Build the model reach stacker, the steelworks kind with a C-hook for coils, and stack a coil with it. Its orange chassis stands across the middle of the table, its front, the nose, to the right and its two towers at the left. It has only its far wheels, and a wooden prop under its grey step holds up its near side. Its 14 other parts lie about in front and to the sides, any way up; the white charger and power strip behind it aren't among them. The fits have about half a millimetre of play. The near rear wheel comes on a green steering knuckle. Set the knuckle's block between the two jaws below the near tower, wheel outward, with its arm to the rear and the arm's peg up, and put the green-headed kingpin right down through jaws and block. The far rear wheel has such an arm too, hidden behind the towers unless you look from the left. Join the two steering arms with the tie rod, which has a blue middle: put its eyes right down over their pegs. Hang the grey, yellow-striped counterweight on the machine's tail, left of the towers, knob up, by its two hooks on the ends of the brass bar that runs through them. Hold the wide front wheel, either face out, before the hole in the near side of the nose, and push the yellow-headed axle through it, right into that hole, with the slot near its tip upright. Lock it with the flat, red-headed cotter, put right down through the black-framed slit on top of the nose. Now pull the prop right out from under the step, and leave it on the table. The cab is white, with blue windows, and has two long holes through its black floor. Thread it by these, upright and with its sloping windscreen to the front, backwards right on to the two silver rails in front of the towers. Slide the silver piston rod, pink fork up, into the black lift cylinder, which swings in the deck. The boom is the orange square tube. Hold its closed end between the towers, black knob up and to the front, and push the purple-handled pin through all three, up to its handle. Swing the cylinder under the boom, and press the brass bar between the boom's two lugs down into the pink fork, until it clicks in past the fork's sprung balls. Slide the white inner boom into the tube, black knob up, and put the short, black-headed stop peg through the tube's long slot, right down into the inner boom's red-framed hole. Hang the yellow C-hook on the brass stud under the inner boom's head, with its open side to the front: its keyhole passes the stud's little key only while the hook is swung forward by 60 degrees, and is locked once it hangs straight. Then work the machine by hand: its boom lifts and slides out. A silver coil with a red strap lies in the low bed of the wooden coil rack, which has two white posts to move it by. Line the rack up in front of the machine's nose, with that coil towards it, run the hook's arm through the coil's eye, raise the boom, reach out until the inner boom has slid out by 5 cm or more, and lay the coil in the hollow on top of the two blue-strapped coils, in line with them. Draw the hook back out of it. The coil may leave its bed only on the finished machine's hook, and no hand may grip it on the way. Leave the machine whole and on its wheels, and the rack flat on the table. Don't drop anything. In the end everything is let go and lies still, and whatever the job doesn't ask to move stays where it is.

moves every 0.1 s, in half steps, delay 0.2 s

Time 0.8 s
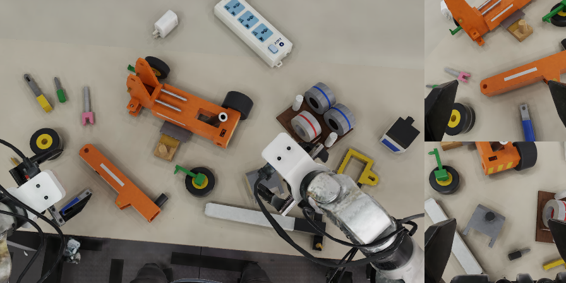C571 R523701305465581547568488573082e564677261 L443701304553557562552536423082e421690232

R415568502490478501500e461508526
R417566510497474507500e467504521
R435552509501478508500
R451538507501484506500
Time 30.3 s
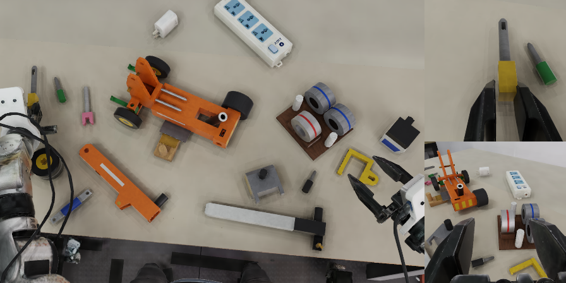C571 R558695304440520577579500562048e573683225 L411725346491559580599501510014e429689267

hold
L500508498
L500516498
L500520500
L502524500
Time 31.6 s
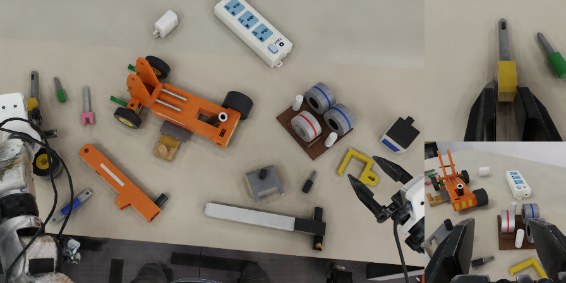C571 R558695304440520577579500562048e573683225 L410730346490559580599501512014e431690268

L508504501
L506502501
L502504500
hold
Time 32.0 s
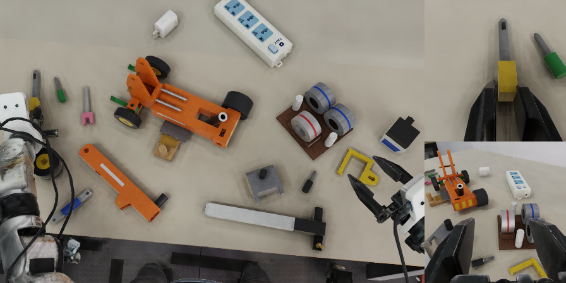C571 R558695304440520577579500562048e573683225 L411730346491559580599501511014e431690268

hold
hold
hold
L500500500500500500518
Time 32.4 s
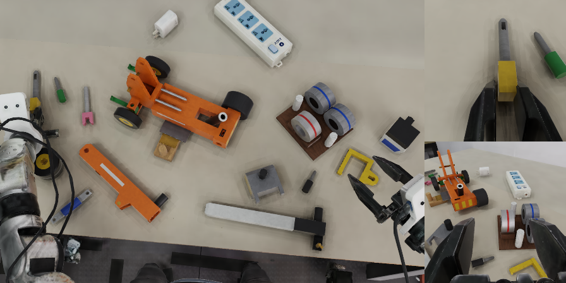C571 R558695304440520577579500562048e573683225 L411730346491559580599501511014e431690268

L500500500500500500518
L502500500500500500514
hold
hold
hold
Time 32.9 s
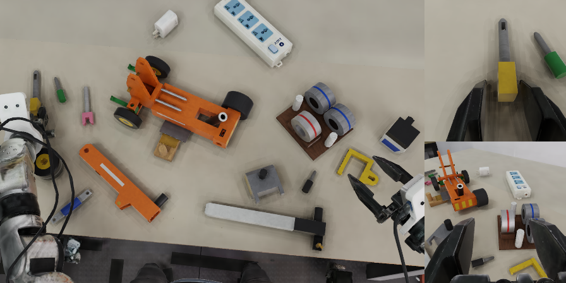C571 R558695304440520577579500562048e573683225 L411730346491559580599501511030e431690268

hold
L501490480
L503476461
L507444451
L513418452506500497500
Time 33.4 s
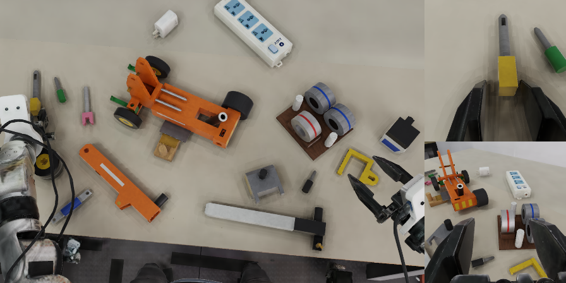C571 R558695304440520577579500562048e573683225 L411731344490560579599503510030e430691265

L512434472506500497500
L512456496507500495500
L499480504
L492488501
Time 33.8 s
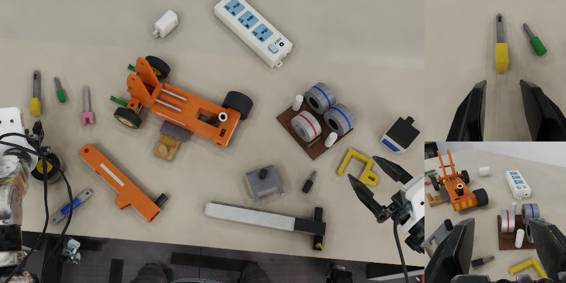C571 R558695304440520577579500562048e573683225 L413722336491560579600502510030e424691255

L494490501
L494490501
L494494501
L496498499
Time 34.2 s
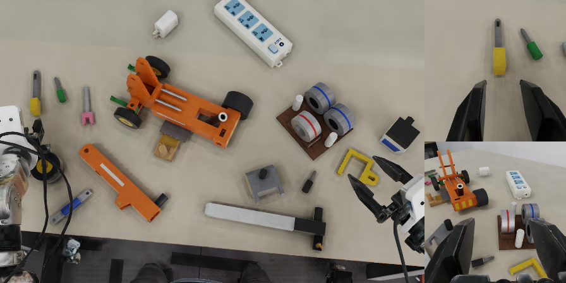C571 R558695304440520577579500562048e573683225 L413721336491559580599501510030e423691255

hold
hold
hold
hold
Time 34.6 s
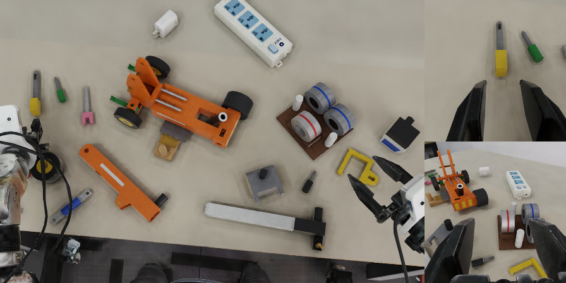C571 R558695304440520577579500562048e573683225 L412720336491559580599501511030e424691255

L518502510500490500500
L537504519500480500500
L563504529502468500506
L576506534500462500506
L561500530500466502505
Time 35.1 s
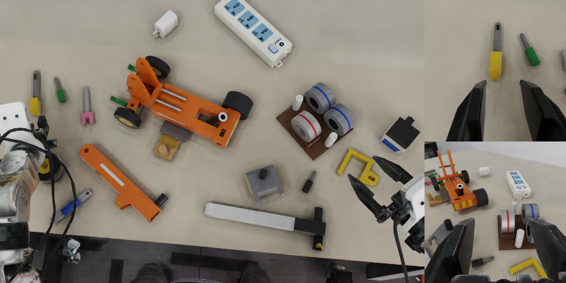C571 R558695304440520577579500562048e573683225 L416721338484558579598501519031e426694257

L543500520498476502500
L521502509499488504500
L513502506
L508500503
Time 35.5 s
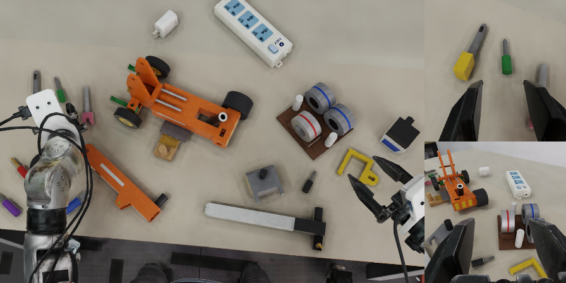C571 R558695304440520577579500562048e573683225 L425721343470559575593500538037e435699263

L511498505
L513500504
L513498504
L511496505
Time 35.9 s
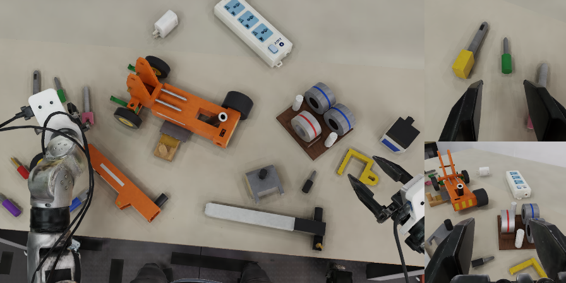C571 R558695304440520577579500562048e573683225 L425722343468559574592501539037e436699264

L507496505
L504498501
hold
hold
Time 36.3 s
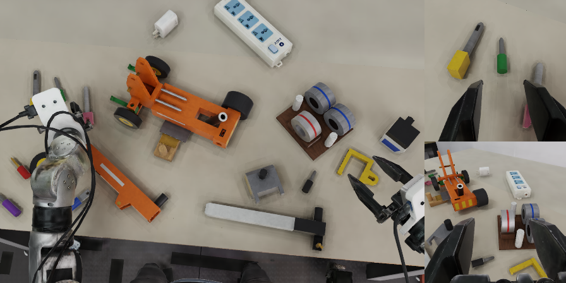C571 R558695304440520577579500562048e573683225 L426722343468558575592501538037e437700264

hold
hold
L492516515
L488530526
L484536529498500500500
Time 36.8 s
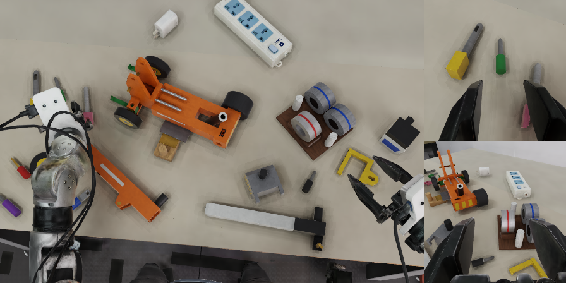C571 R558695304440520577579500562048e573683225 L426722344468558575592501538037e437699265

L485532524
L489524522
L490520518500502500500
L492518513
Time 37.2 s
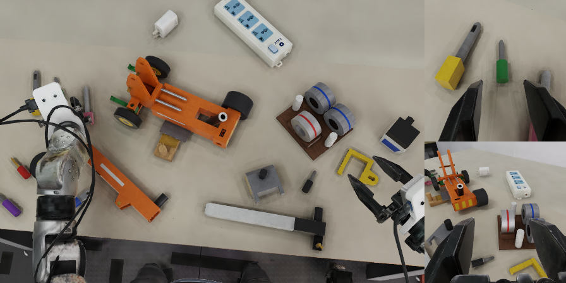C571 R558695304440520577579500562048e573683225 L424727348469558575592501538037e439698268

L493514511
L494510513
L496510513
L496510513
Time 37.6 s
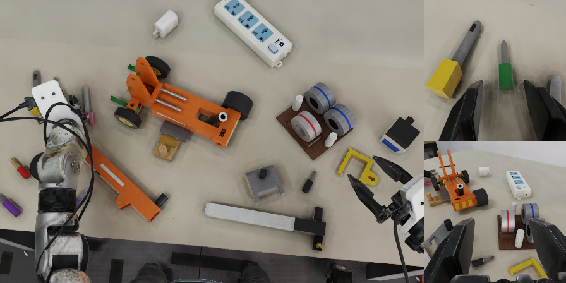C571 R558695304440520577579500562048e573683225 L423729351469559575593500538037e440696271

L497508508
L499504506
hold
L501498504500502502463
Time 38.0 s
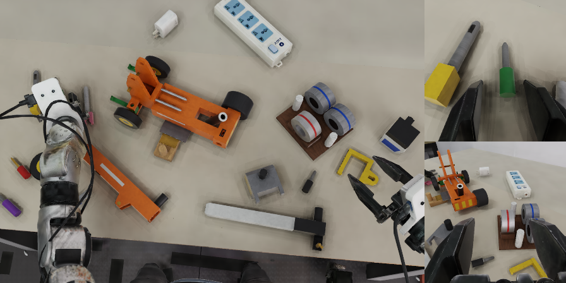C571 R558695304440520577579500562048e573683225 L422731352469559575592500538037e441695273

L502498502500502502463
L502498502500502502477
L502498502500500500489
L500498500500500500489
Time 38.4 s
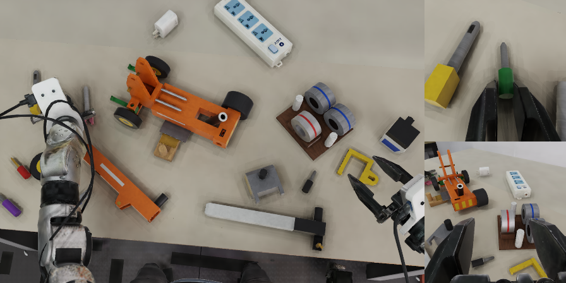C571 R558695304440520577579500562048e573683225 L422731352469558575593501538012e441695273

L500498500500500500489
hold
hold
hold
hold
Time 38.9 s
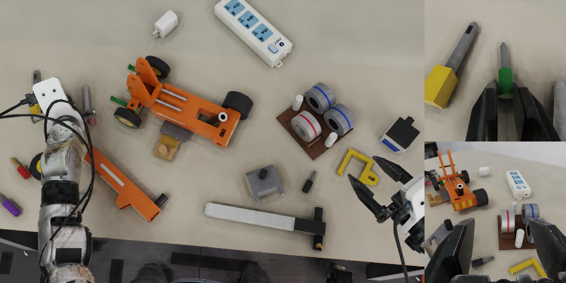C571 R558695304440520577579500562048e573683225 L423731353470558575593501537012e441695273

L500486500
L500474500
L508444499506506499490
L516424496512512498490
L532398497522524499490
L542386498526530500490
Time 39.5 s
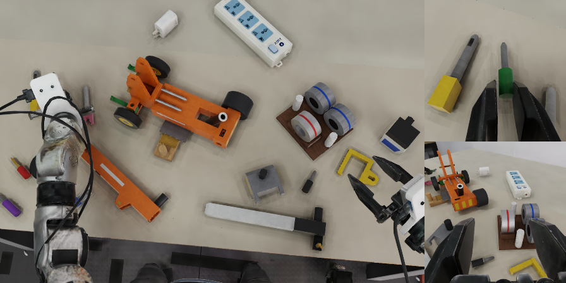C571 R558695304440520577579500562048e573683225 L423725353470557577594501535012e439694272

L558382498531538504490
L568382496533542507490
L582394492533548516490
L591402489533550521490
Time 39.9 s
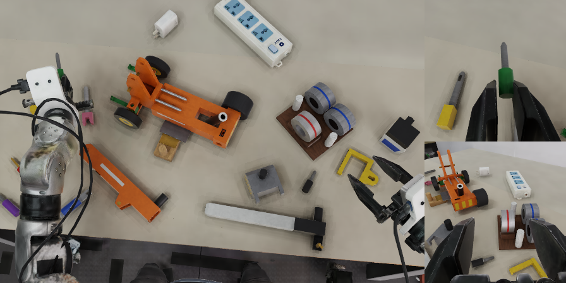C571 R558695304440520577579500562048e573683225 L430706352484543589599500517012e433693267

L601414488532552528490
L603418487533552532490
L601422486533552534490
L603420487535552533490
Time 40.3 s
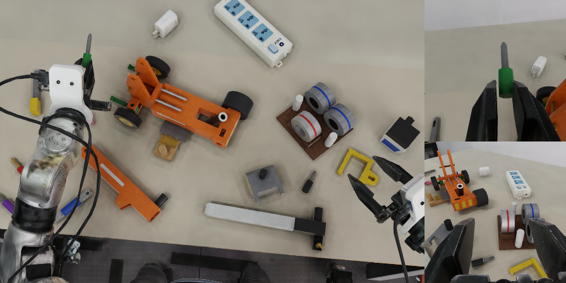C571 R558695304440520577579500562048e573683225 L447689351510525596598513486012e429691266

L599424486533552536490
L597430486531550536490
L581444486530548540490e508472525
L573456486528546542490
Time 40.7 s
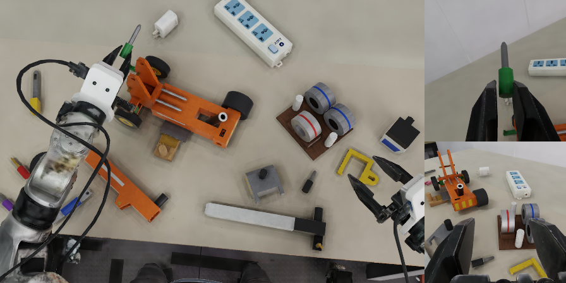C571 R558695304440520577579500562048e573683225 L467675348539512591583538459012e428685268

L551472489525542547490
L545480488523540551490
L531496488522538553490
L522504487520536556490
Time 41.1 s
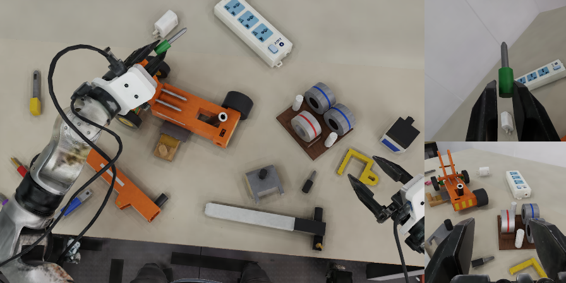C571 R558695304440520577579500562048e573683225 L482668344563512577554564446012e429680273

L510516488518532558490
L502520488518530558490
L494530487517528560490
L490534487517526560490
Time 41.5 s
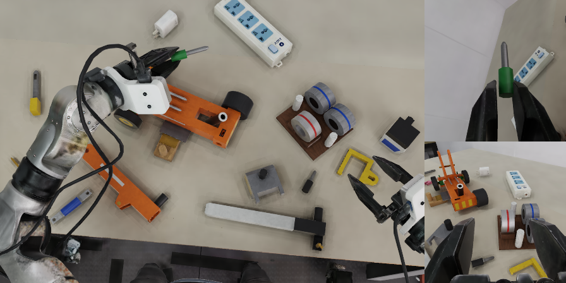C571 R558695304440520577579500562048e573683225 L487670341573527562514583446012e430674276

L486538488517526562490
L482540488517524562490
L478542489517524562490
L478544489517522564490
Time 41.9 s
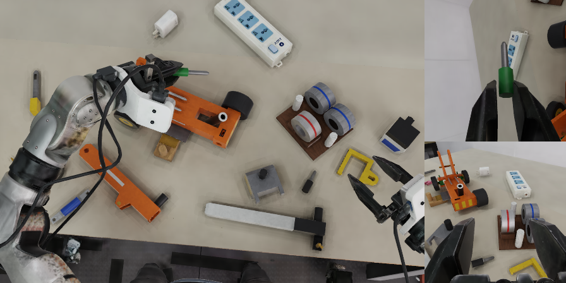C571 R558695304440520577579500562048e573683225 L487677337569550552472585456012e431669277

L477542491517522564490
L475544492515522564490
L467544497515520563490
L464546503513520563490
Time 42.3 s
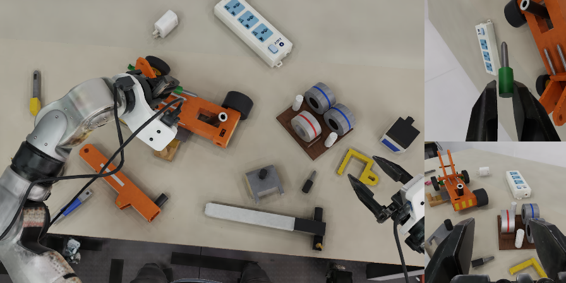C571 R558695304440520577579500562048e573683225 L484686334553570548434569472012e433666279

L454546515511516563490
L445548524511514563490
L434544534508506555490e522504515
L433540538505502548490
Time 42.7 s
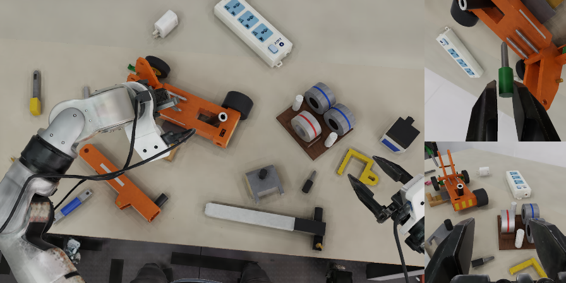C571 R558695304440520577579500562048e573683225 L477695333529583548409539488012e435665281

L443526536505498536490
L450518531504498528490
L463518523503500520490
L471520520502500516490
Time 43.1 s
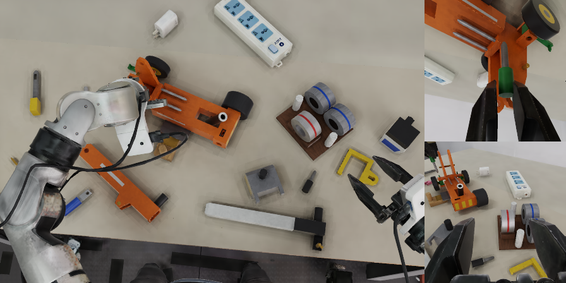C571 R558695304440520577579500562048e573683225 L466703339506587550401512491012e438665283

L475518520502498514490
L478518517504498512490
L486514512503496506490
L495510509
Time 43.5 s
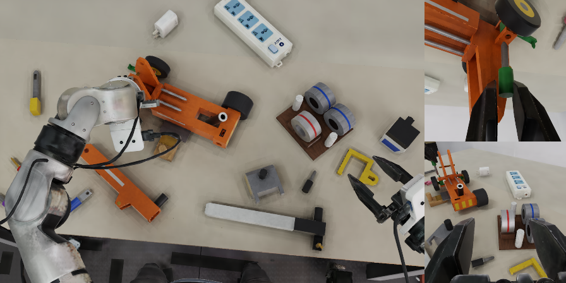C571 R558695304440520577579500562048e573683225 L461707341496586550400500493012e440665284

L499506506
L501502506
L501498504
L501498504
